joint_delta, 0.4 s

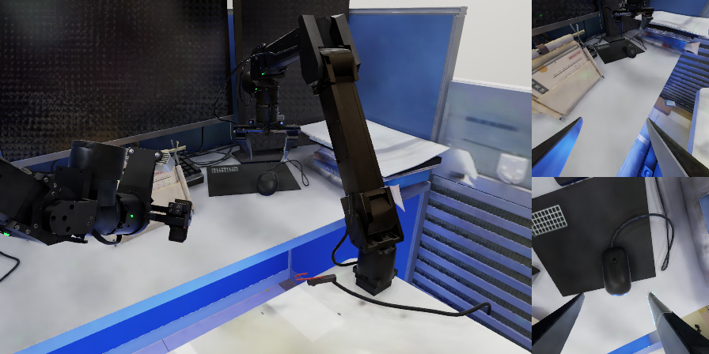R joints -10 120 105 -68 2 28, 425 -394 94, 8 -7 -99, -64 -77 1, 87. L joints -57 84 34 23 -3 0, 235 -32 122, 52 -71 -48, -81 -59 0, 86. Camera -306 153 433, 74 -54 -40, -59 -80 0

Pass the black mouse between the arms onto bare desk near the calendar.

R496533527490491482501 L499501499502499500501
